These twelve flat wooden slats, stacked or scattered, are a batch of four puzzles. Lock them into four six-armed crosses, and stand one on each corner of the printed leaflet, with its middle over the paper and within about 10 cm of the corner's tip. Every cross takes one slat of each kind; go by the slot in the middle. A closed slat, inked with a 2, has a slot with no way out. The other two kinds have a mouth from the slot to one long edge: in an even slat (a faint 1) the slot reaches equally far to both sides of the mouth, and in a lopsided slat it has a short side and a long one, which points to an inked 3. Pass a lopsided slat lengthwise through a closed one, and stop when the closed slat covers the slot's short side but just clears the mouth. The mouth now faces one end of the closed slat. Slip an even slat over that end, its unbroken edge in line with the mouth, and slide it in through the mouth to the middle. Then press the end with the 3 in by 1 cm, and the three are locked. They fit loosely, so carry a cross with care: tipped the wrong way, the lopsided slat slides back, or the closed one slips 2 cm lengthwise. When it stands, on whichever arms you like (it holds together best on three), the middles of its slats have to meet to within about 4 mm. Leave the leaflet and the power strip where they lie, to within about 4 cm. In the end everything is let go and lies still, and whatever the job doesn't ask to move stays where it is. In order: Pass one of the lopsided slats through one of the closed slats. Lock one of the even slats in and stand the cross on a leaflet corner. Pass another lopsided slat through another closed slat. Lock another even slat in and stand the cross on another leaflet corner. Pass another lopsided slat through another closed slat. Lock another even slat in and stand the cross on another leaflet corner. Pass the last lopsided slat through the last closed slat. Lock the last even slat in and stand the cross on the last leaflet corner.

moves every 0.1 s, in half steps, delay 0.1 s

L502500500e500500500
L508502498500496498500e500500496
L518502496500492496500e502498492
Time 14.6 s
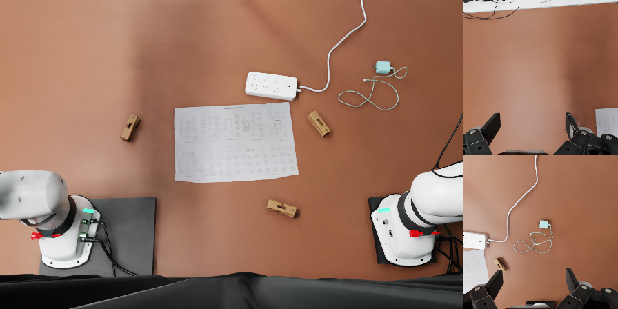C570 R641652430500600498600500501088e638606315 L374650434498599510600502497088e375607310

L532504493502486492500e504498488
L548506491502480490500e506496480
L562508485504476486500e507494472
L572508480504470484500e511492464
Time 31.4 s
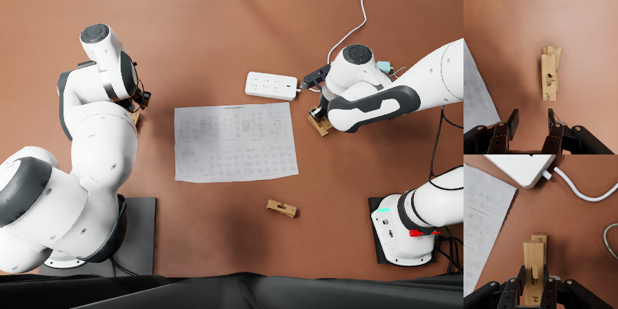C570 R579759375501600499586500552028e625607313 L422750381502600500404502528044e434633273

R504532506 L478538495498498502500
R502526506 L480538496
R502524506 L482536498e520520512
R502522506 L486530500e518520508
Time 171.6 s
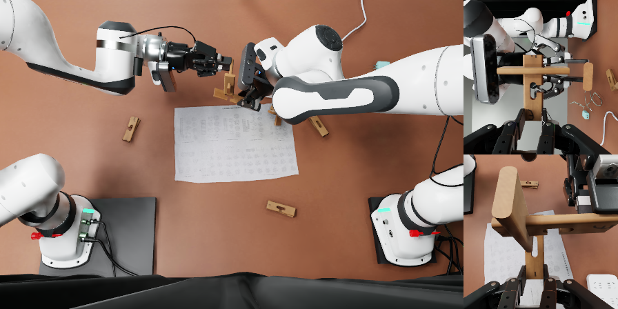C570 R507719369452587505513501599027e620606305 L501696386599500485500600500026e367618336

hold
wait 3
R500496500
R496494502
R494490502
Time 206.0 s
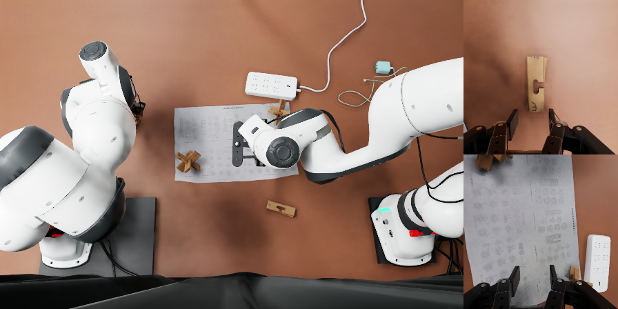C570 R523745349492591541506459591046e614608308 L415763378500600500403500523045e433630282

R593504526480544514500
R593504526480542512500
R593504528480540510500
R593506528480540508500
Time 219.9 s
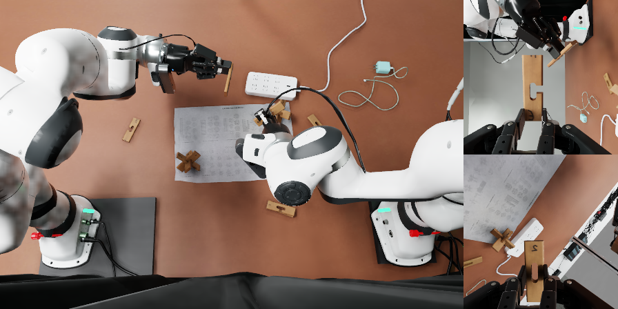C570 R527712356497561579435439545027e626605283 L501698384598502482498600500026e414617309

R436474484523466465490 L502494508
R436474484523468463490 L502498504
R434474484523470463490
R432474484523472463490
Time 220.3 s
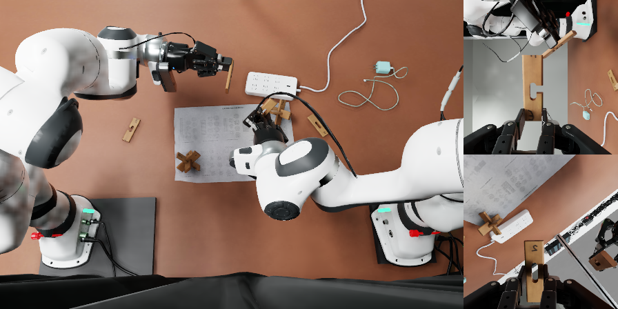C570 R522707355497550586418450527027e622605287 L501696386599500484500600500026e414617309

R428476484521472463490
R424476484521474461490
R422476486521474461490
R416474488521476459490
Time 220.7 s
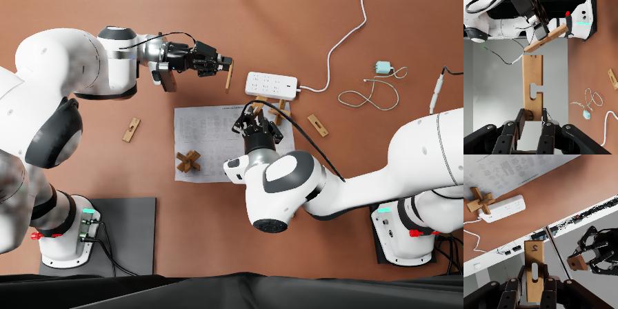C570 R516701353497539592406466511027e617606295 L501696386599500484500600501026e414617308

R414474488521478459490
R412480498517482466490
R416488506513484474490
R424496514510488480490
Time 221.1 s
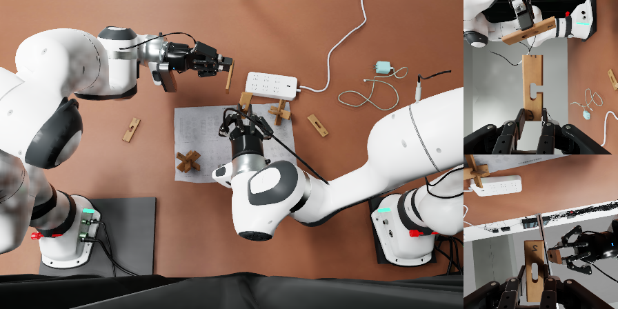C570 R508694353496528596401486500027e610609303 L501696385599500484500600501027e414617308

R438502513506490488490
R452510515502492494490
R460514515502492498490
R466514517502492500490
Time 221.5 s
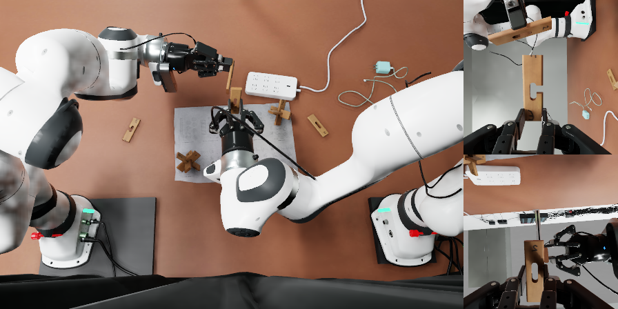C570 R503693356497526597400494498027e606612309 L501697385599501485500600501027e414617308

R468514517502492502490
R468514517500492504490
R468514517500492504490
R468516517500492504490
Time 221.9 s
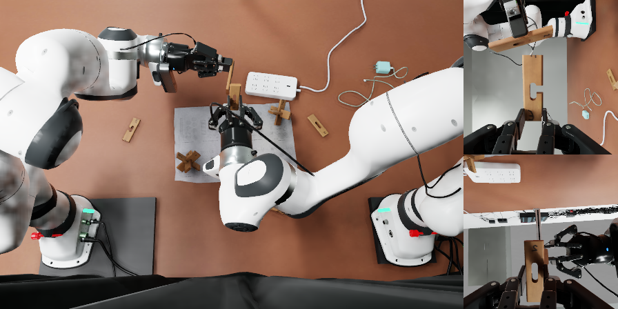C570 R503693358497525597400496498027e605612310 L501697385599501485500600501027e414617308

R466516511500492504490
R466516507498492504490
R468516503498490504490
R468514501498490504490
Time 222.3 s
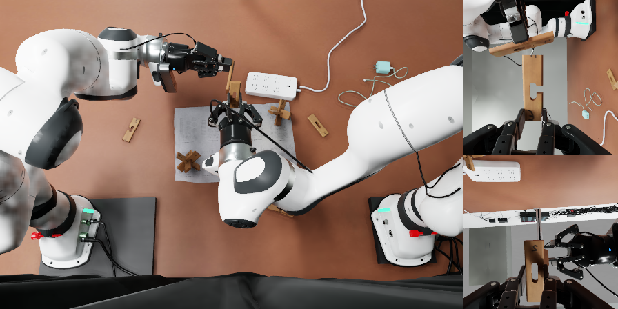C570 R503693360498525597400496499027e605613311 L501697385599501485500600501027e414617308

R468512499500490504490
R468512499500490504490
R474514499498492504490
R482512498
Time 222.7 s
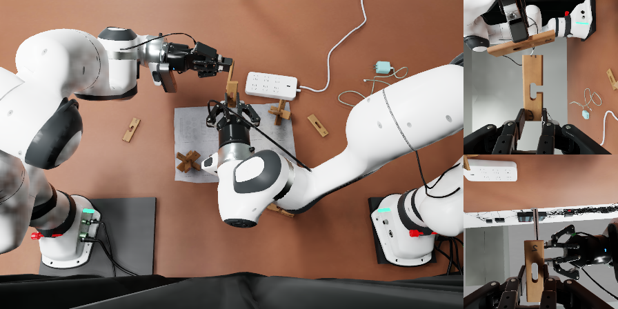C570 R501694360495525597400495496027e604613311 L501697385599501485500600501027e414617308

R490506498
R496502498
R500498496
R500498498
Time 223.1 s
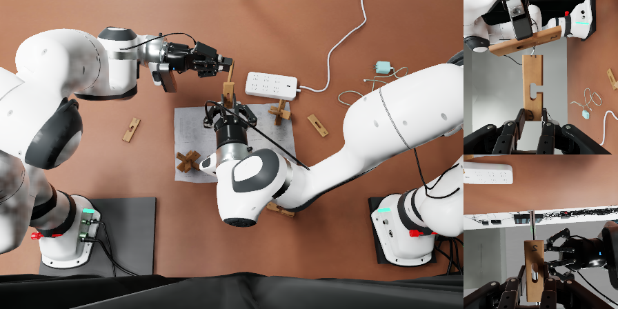C570 R499695360493526596400494494027e604613312 L501697385599500485500600501027e414617308

hold
hold
hold
hold
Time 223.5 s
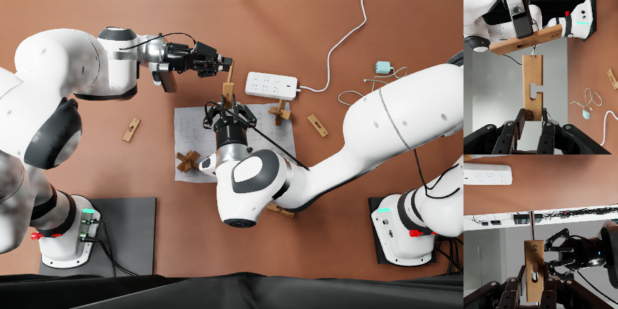C570 R498695360493526596400493494027e604613312 L501696385599500485500600501027e414617308

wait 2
R504498504
R506498506
R508496510
R508496512
R508496512
R506496512
R506496514
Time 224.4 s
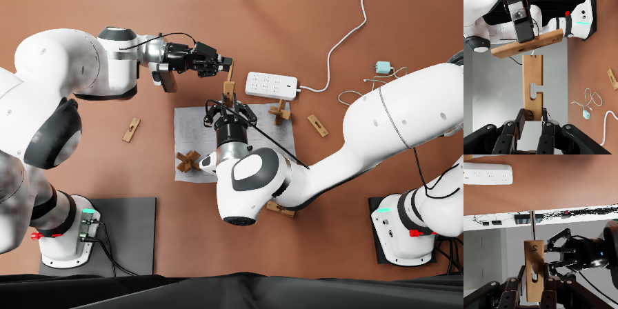C570 R499696361494526596400494495027e604613312 L501696385599500485500600501027e414617308

R506496516
R504496516
R504496514
R504496510
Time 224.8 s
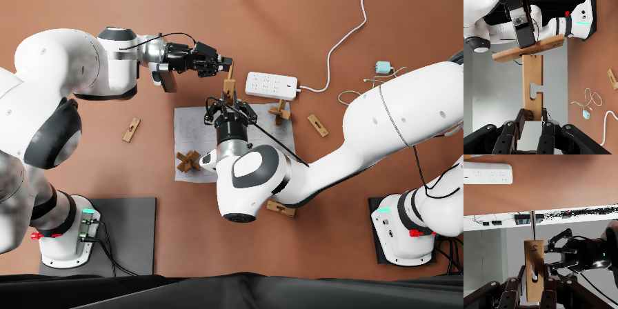C570 R499696363494526596400494495027e604613312 L501696385599500485500600501027e414617308

R504496508
R502496506
R500496506
R498496506
R498496506
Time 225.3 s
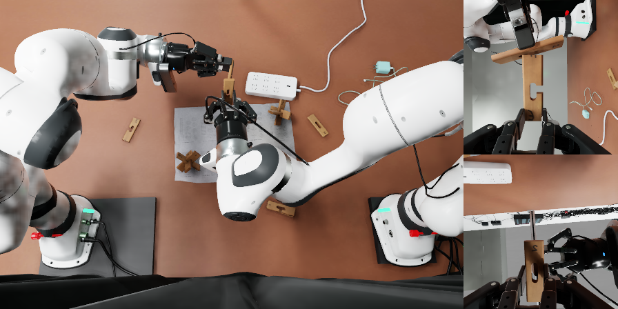C570 R499696363493526596400493495027e604613312 L501697386599500485500600501027e413617308

R496496504
R494498504
R496498504
R496500504
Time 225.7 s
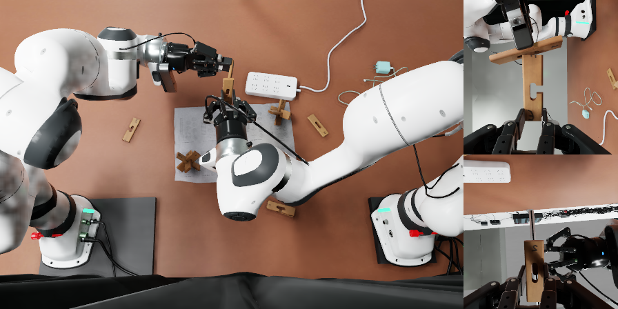C570 R498695364493525596400493494027e604613312 L501697386599500485500600501027e414617308

R498500504
R498500504
R498502504
hold
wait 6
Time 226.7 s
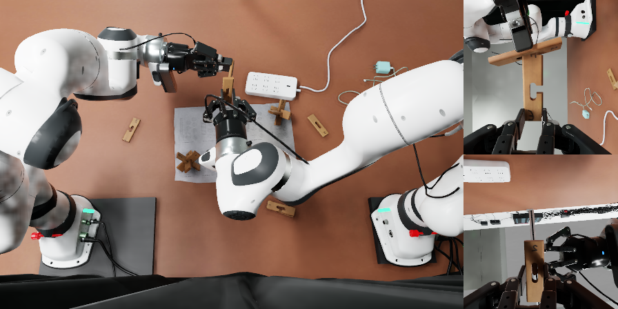C570 R498695364493525596400493494027e604614313 L501697385599500485500600501027e414617308

hold
hold
hold
R506502500500508498490
R512502500500516496490
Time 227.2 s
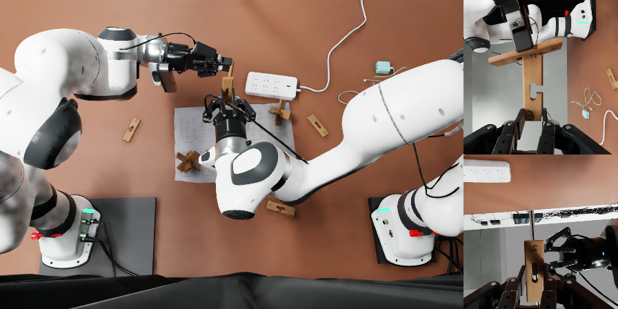C570 R498695364493526596400494495027e603614313 L501697386599501485500600501027e413617308

R514502500500522494490
R514502498500526492490
R514504498498528492490
R512506496496528494490
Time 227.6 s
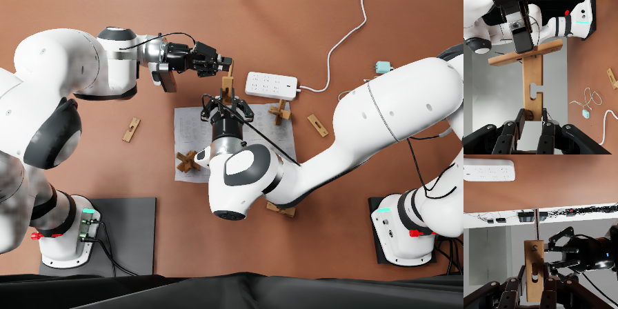C570 R498695365500524597400496501027e600617316 L501697386599500485500600501027e413617308

R510508496496526494490
R508510494496524494490
R506512494498520494490
R504516494498516496490
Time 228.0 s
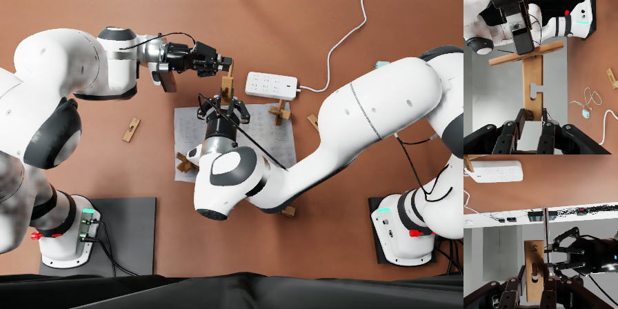C570 R498696365509524597401498510027e594621318 L501696386599500485500600501027e413617308

R504516494500512496490
R504514492500510496490
R506508494504508498490
R506508494504506498490
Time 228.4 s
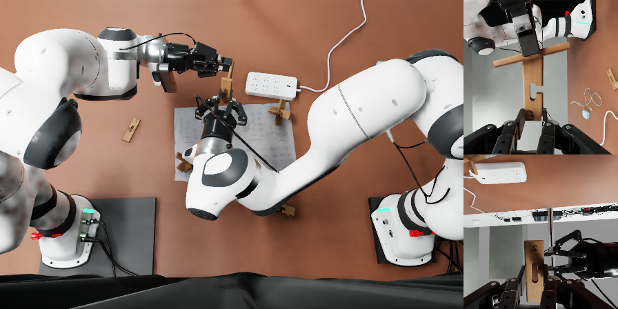C570 R497697365514523596401499515027e591624319 L501697385599500485500600501027e413617308

R506506498506504498490
R506506500510504498490
R506508500510502498490
R506510500510502498490
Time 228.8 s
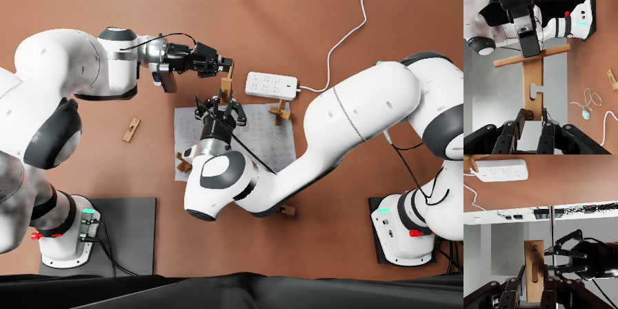C570 R497697365515521597401500515027e589625319 L501697385599500485500600501027e413617308

R506510500506502500490
R506510498
R506510496
R506510496
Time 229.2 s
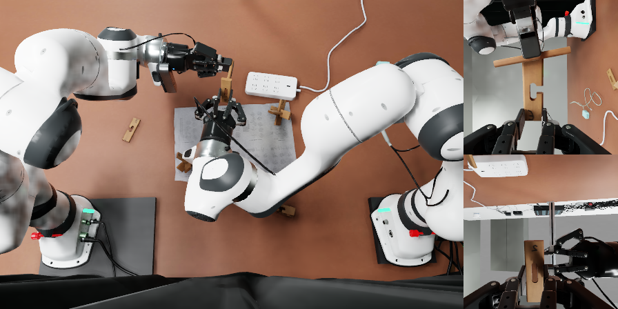C570 R497697366515518597401501515027e588626319 L501697385599500485500600501026e413617308

R506510496
R506510496
R506510496
R506508496
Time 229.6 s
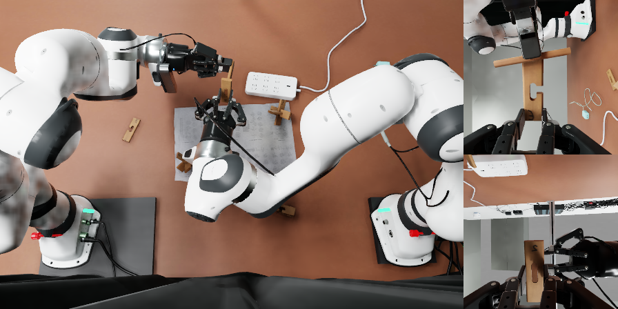C570 R497698365515517597401500516027e588626318 L501697385599501485500600501026e414617308

R506508496 L498496502
R504506496 L498496504
R504506496 L498494504
R504506496 L498494504
R504504496 L498494504
R504504496 L498494504
R504504496 L498494504
R504504496 L498494504
R504504496 L498494504
R504504496 L498494504
R504504496 L498494504
R504498500504500500490 L498494504
R506490502510500498490 L498496502
R506490506514500498490 L498496502
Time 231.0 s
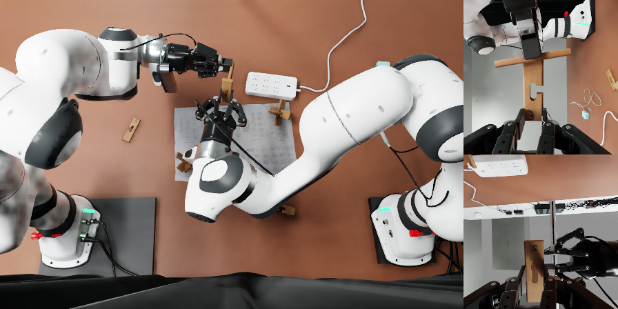C570 R498698366516516597401499516027e587626318 L501697385599501485499600501026e414617308

R504488508516500496490
R502490512518500496490
R500492516518500496490 L498504500
R501494522516500498490 L498504498
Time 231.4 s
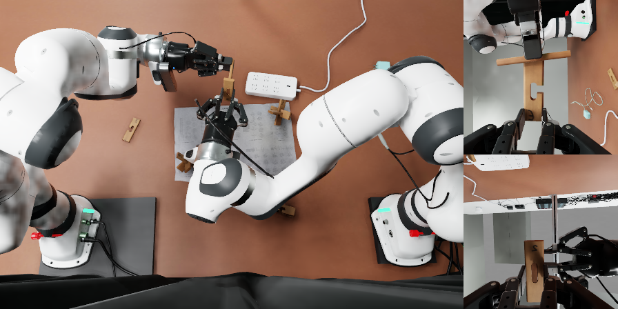C570 R499697366517510598402500517027e586627318 L501696386599500485500600502026e414617308

R501494528516500498490 L500504496
R501494526512500498490 L500504496
R503494530510500498490 L502506494
R505496532508500498490 L502506494
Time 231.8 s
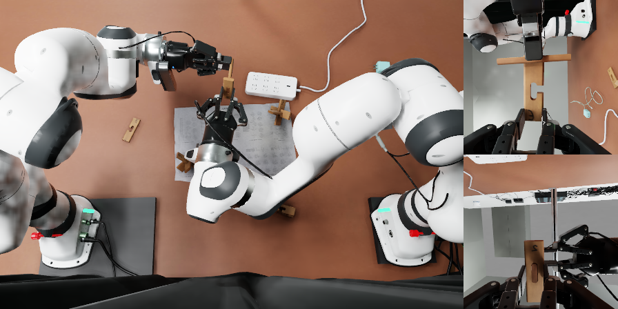C570 R499697367517505598401499517027e584629318 L501696386599500485500600502027e414617308

R505496534508500498490 L502506492
R505496536508500496490 L502504492
R507498538508500496490 L504504492
R507498536508500496490 L504504492
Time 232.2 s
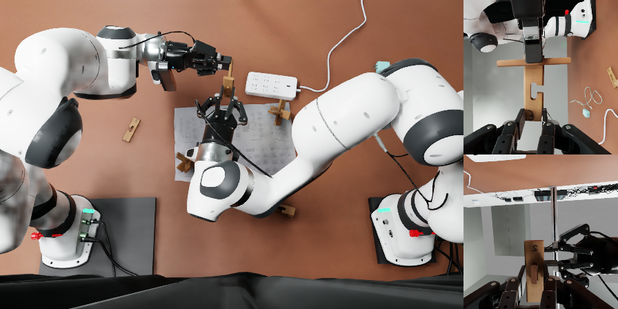C570 R499697368517504598401499517027e584629318 L500696386599500485500600502027e414617308

R507498536506500496490 L504504492
R507498534506500496490 L504502492
R507496532506500496490 L504502492
R507496530504500496521 L504502492
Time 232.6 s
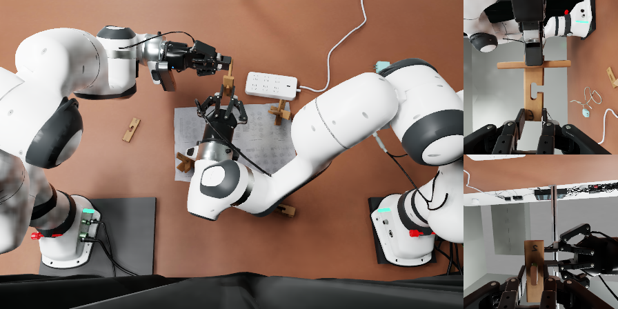C570 R499698369517503599401499517027e584629318 L500696387599501485500600501027e414617308

R507496528504500498521 L504502492
R507496528504500498521 L504502492
R503490522504498498513 L502510498
R494478510504496500500 L500514502
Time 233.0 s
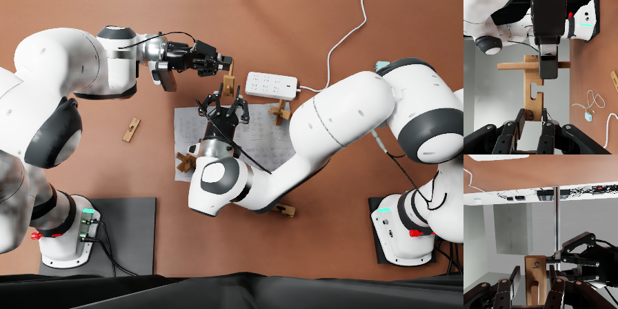C570 R501700372519503598402501519046e583630319 L501695385599499484501600499027e413617308

R488470498504494502500 L498514504
R488472494504494502500 L500512506
R490478492 L500512506
R494486494 L502510506
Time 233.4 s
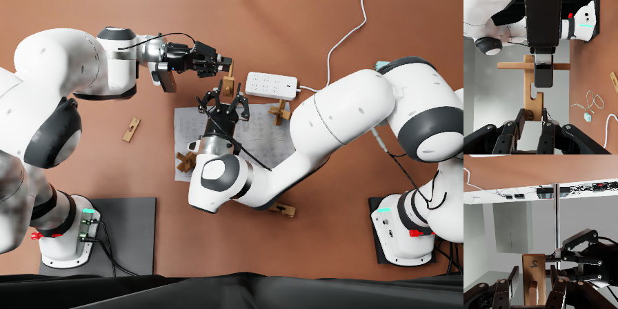C570 R500699373518501598402499518048e584630320 L501695385599499484501600499027e413617308

R498494496 L502508504
L502506502
L502504500
hold
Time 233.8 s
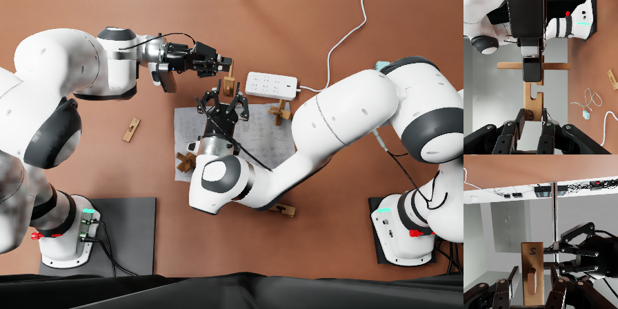C570 R500697372517501599401499517048e584629319 L501696385599500485500600501027e413617308

hold
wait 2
R498500488
R495500472
R491500450
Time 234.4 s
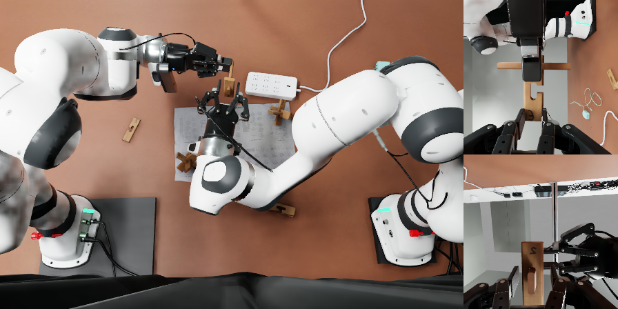C570 R500697372517501599401500517048e584629319 L501697385599500485500600501027e413617308

R488500432
R494508414496502506500
R500516404490506514500
R508522418488508516500
